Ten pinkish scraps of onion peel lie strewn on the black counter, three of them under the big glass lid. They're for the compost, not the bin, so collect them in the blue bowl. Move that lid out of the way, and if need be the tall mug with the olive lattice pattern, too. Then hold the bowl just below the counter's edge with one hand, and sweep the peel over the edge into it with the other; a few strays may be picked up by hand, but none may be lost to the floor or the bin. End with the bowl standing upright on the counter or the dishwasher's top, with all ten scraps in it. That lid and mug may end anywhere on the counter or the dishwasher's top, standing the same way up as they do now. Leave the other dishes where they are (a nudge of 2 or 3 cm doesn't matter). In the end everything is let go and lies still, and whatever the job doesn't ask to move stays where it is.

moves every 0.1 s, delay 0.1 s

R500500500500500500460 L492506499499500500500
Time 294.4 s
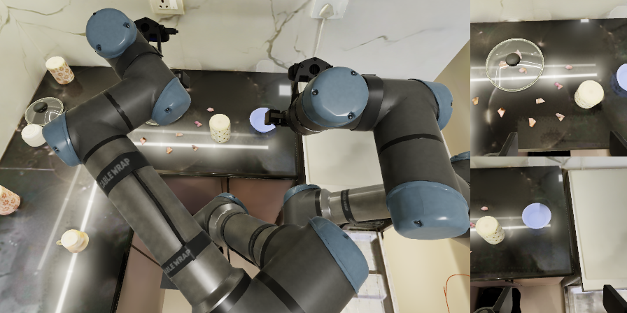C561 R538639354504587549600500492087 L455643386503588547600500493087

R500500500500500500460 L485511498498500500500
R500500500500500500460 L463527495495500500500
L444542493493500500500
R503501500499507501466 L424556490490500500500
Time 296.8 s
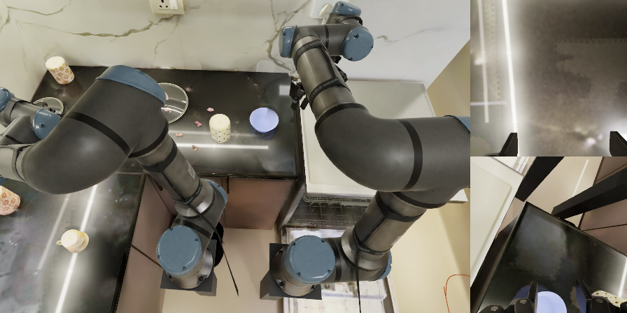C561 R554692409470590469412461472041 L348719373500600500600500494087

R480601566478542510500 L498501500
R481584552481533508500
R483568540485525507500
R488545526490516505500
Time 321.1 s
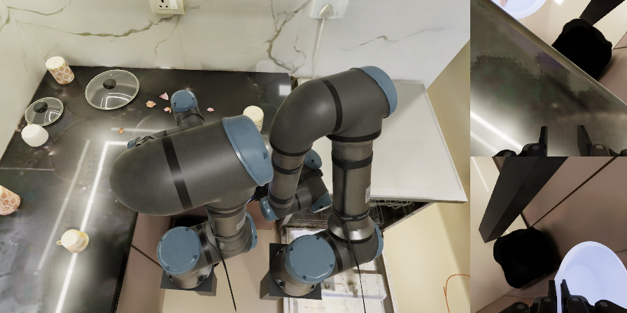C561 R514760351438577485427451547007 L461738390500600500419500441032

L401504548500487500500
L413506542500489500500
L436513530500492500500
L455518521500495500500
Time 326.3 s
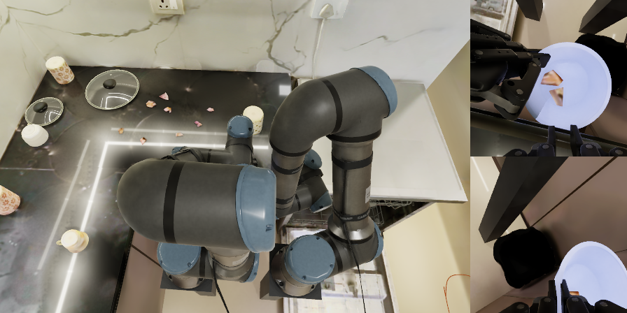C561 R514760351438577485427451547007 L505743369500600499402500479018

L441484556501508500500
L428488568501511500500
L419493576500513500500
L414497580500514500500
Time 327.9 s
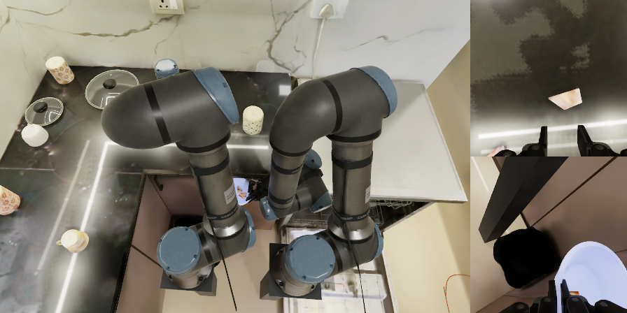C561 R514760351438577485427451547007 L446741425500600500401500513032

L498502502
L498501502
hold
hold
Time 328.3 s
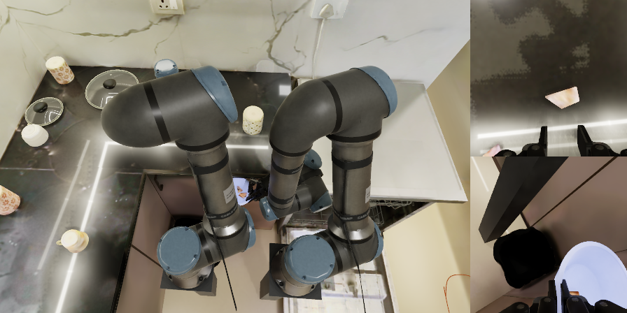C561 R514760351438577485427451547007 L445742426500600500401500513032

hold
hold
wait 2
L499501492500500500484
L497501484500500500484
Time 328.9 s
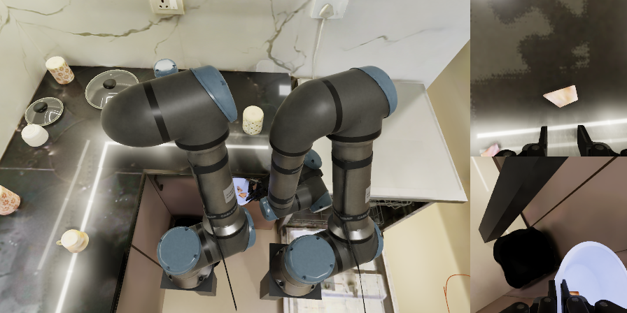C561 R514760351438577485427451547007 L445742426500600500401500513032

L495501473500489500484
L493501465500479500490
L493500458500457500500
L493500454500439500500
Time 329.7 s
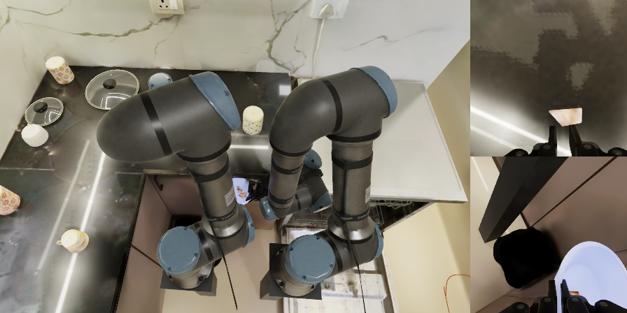C561 R514760351438577485427451547007 L443743409500600500413500450016

L564501440500419500500
L583501443500428500500
L593500454500453500500
L598500464500477500500
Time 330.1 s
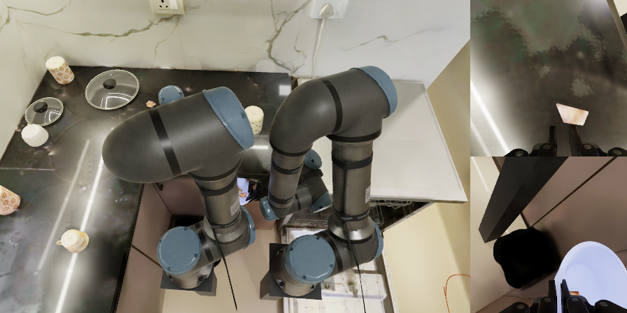C561 R514760351438577485427451547007 L456743396500600500461500408016

L592500473500509500500
L585500479500535500500
L581500474500552500500
L580500468500563500500
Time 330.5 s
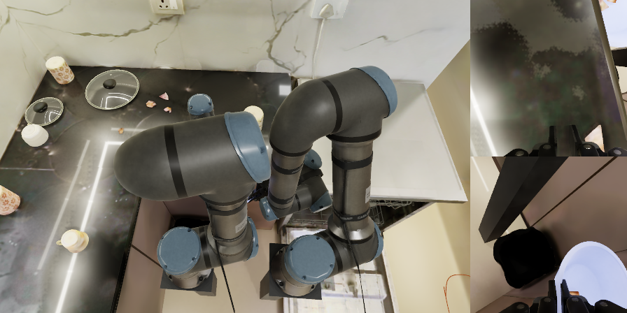C561 R514760351438577485427451547007 L478743389500600500463500407016

L573500462500563500500
L565501457500562500500
L552501457500557500500
L541501457500553500500
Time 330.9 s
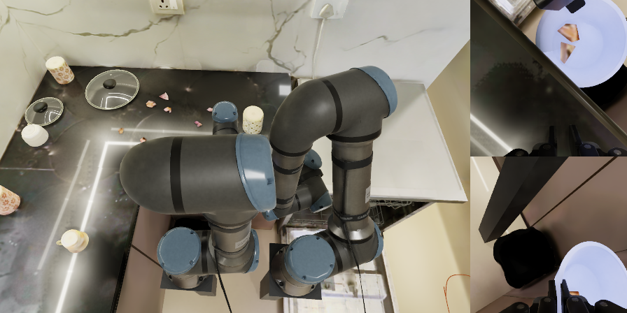C561 R514760351438577485427451547007 L496743381500600500422500437016

L530500463500542500500
L521500468500533500500
L513500477500521500500
L508500485500513500500
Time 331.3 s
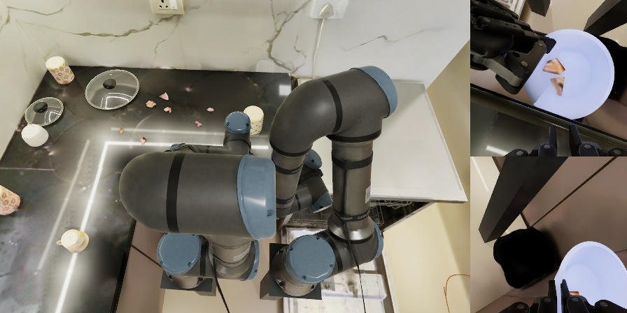C561 R514760351438577485427451547007 L504743372500600500404500471016

L504500491500507500500
L502500495500503500500
L501500497
hold
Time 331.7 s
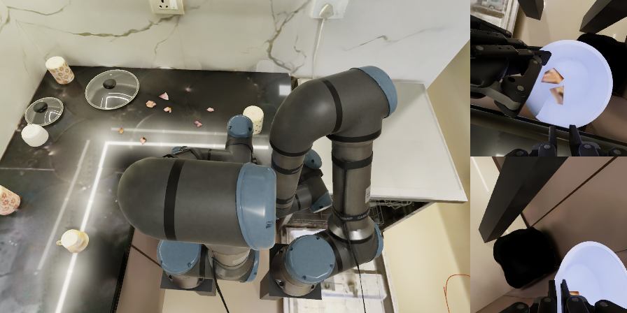C561 R514760351438577485427451547007 L505743369500600500402500478016

hold
hold
hold
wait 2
L497491503500500500516
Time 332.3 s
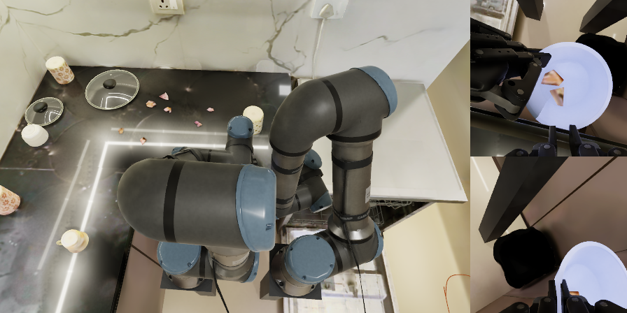C561 R514760351438577485427451547007 L505743369500600500402500479016

L495481505500500500516
L479463518500499500516
L464447532500498500516
L444439548500497500500
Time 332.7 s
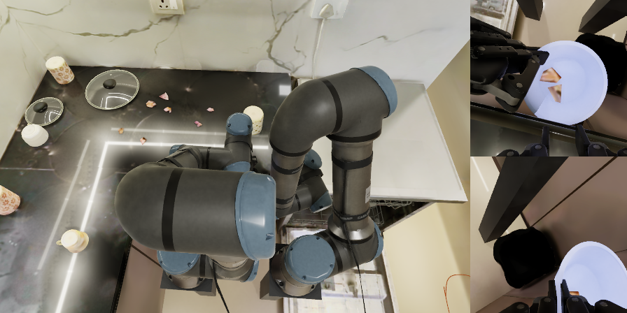C561 R514760351438577485427451547007 L504739370500600500402500478031

L428436560500496500500
L416437568500495500500
L409438573501494500500
L408441573501494500500
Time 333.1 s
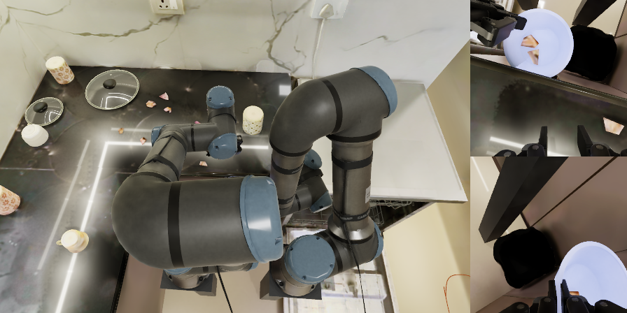C561 R514760351438577485427451547007 L489725384500600500403500475033

L410444571500493500500
L425454559500495500500
L439463547500496500500
L459476531
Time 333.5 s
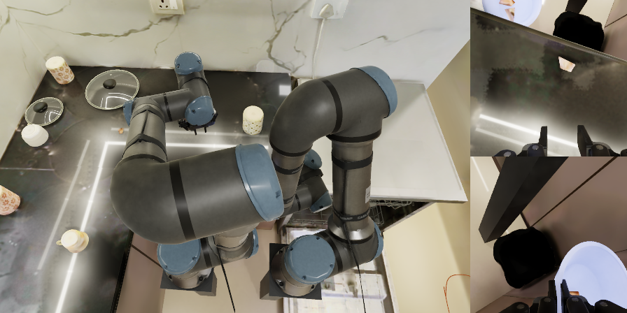C561 R514760351438577485427451547007 L468711400500600500404500470033

L475485519
L486492510
L493496505
L497498503
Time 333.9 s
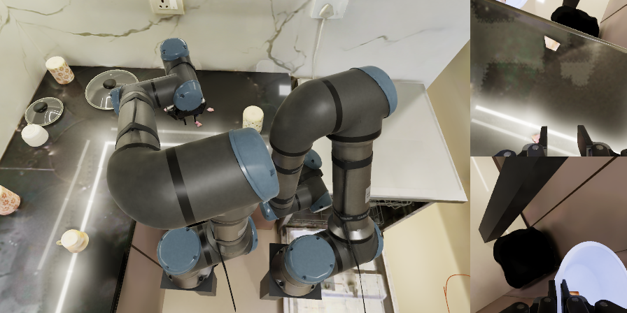C561 R514760351438577485427451547007 L461707406500600500405500469033

L498500502
hold
hold
hold
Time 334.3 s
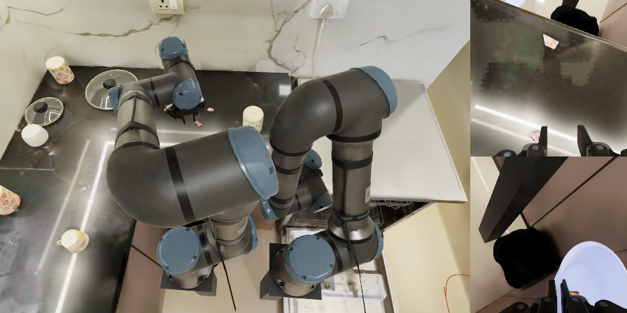C561 R514760351438577485427451547007 L460706407500600500405500469033

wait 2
L499506506500497500500
L498512514500495500500
L495529534500488500500
L492543552500482500500
L490562567500474500500
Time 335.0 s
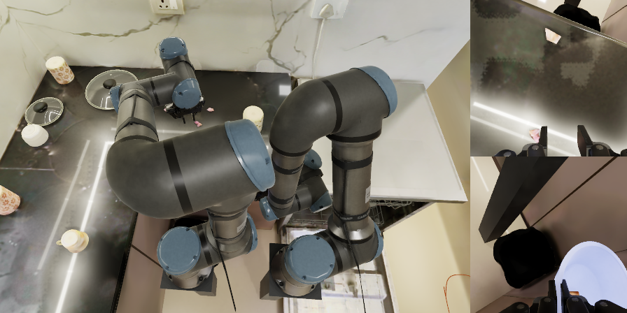C561 R514760351438577485427451547007 L459709410500600500406500465033

L488577577500468500500
L489581573500467500500
L490581566500468500500
L493568549500476500500
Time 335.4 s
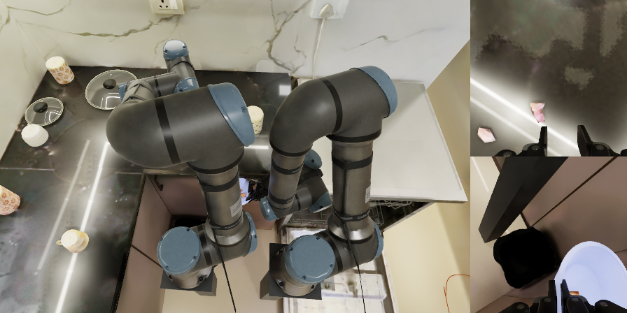C561 R514760351438577485427451547007 L456726427500600500417500444033

L495556535500484500500
L498538521500491500500
L499523512500495500500
L500512506
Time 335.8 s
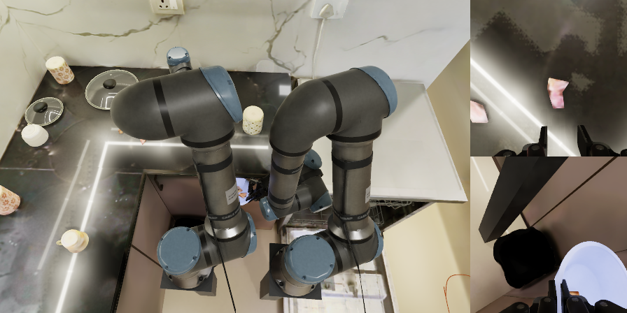C561 R514760351438577485427451547007 L455739437500600500427500431033

L500506503
L501502502
L501501501
hold
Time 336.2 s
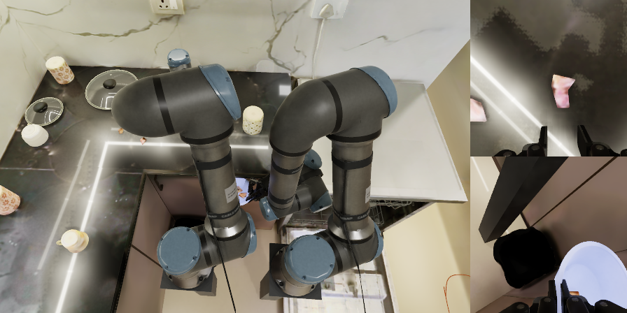C561 R514760351438577485427451547007 L455742438500600500429500430033

hold
hold
hold
L504500494500501500484
L509501487500501500484
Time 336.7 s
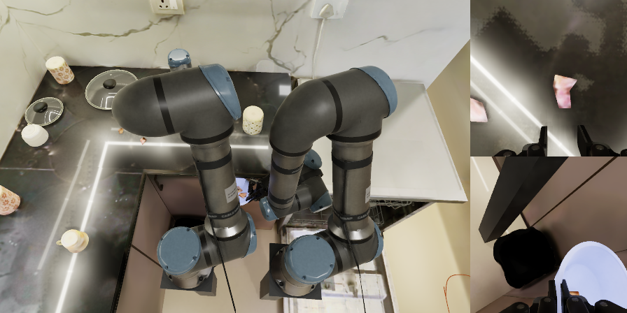C561 R514760351438577485427451547007 L455742438500600500429500430033

L522501474500506500484
L534501463500510500490
L548501446500514500500
L558501432500516500500
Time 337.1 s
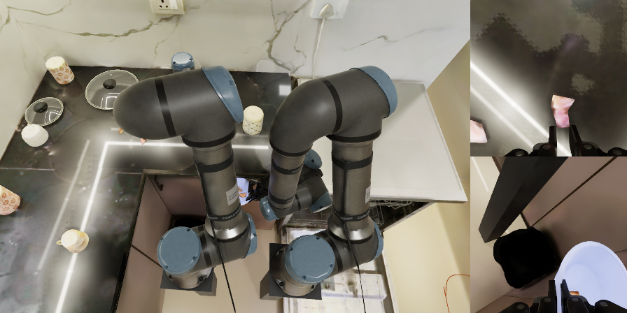C561 R514760351438577485427451547007 L458743435500600500427500432016

L564500420500515500500
L566500413500512500500
L566500408500510500500
L565501405500508500500
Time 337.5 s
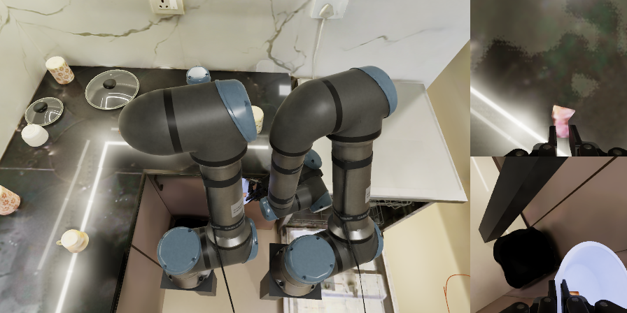C561 R514760351438577485427451547007 L474743416500600500419500442016

L563501404500506500500
L561501403500506500500
L556501410500506500500
L550501416500506500500
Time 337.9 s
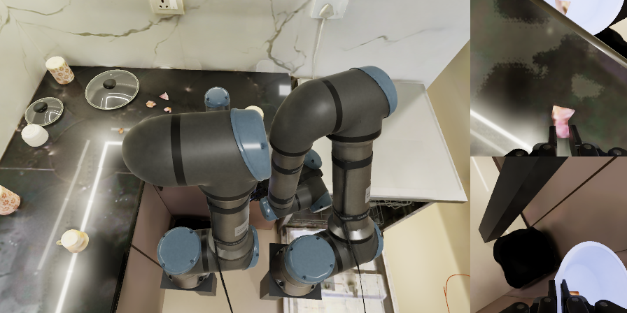C561 R514760351438577485427451547007 L490743393500600500415500447016

L542501428500506500500
L535501438500506500500
L527501452500505500500
L521501462500505500500
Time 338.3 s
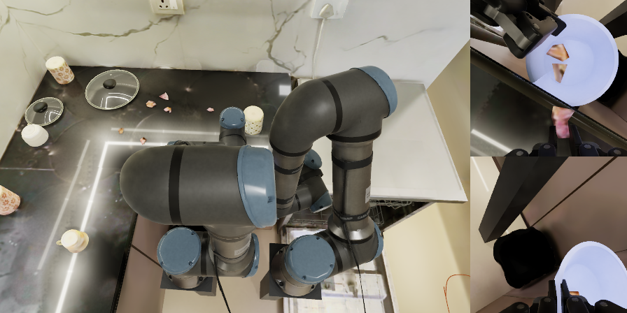C561 R514760351438577485427451547007 L500743377500600500413500451016

L513500474500503500500
L508500484
L504500491
L502500495
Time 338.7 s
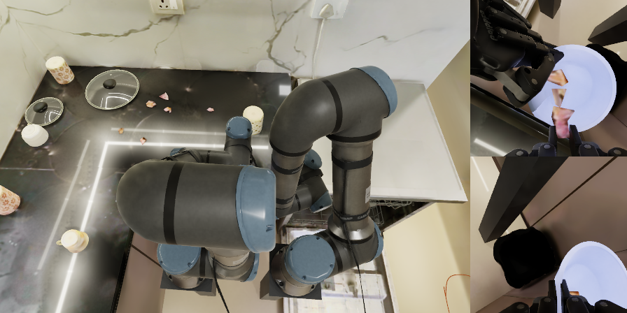C561 R514760351438577485427451547007 L505743368500600500411500454016

L501500497
L500500498
hold
hold
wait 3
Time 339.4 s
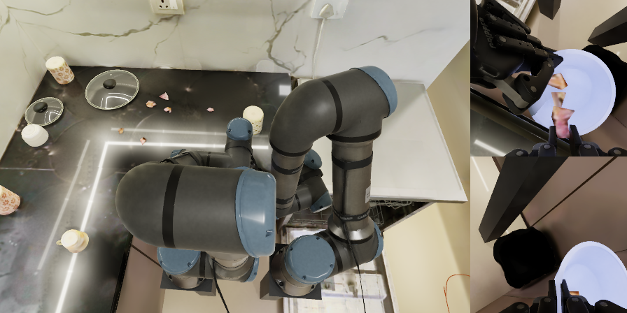C561 R514760351438577485427451547007 L505743367500600500411500454016

hold
L500498501500500500516
L500496501500500500516
L496489513500501500516
L491483527501502500516
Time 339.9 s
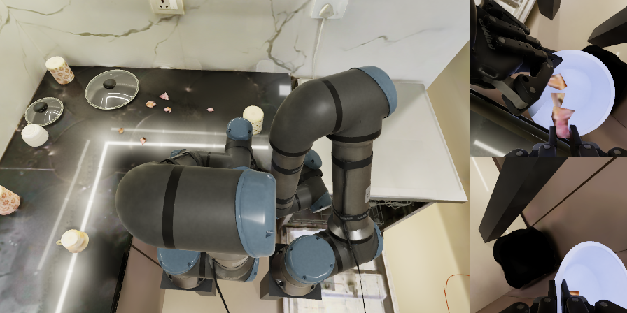C561 R514760351438577485427451547007 L505743367500600500411500454022

L482482554501506500500
L474484578501509500500
L467490598500511500500
L462494611500513500500
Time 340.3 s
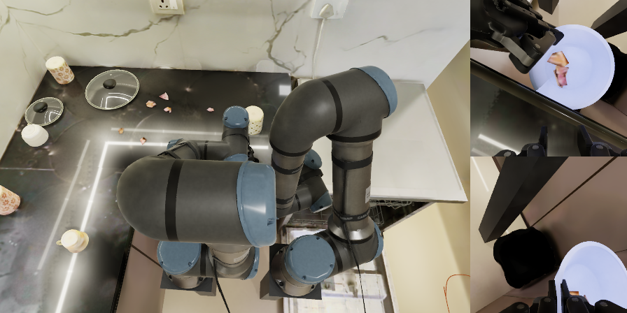C561 R514760351438577485427451547007 L502739375500600500410500457033

L459498618500514500500
L458500621500515500500
L457501623500516500500
L457501623500516500500
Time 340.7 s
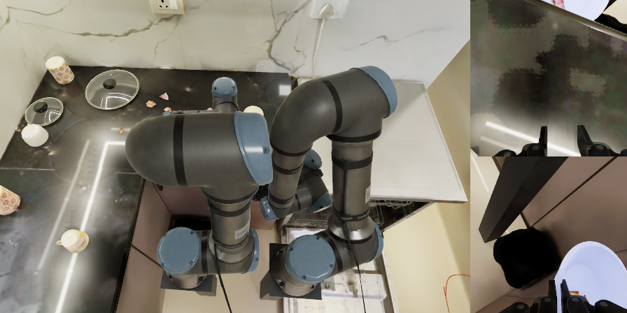C561 R514760351438577485427451547007 L492738405500600500405500468033

L457501623500517500500
L457501623500517500500
L461503613500515500500
L464504603500514500500
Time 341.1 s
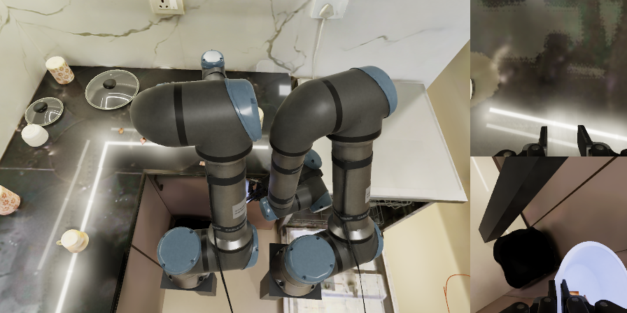C561 R514760351438577485427451547007 L482738435500600500402500482033

L473510577500510500500
L481516555500507500500
L488515534500504500500
L494512519
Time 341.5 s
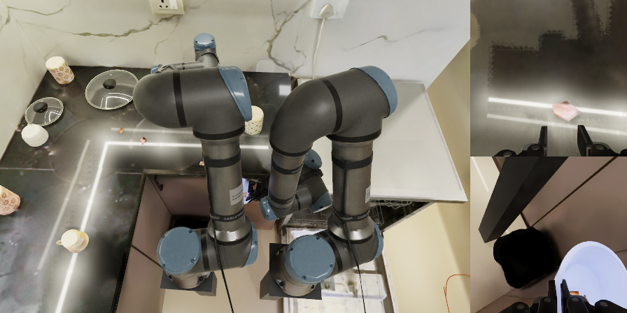C561 R514760351438577485427451547007 L475739455500600500400500491033

L497508510
L499504505
L499502503
L500501502
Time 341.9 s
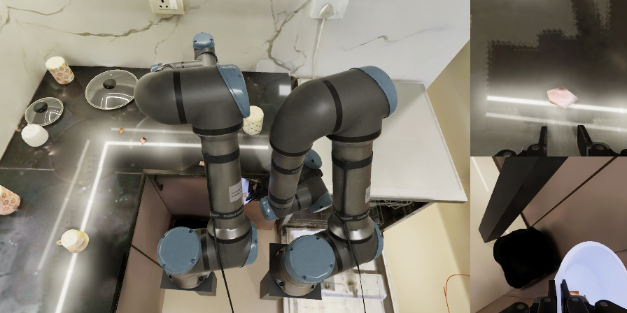C561 R514760351438577485427451547007 L474742458500600500400500492033

hold
hold
hold
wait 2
L500501492500500500482
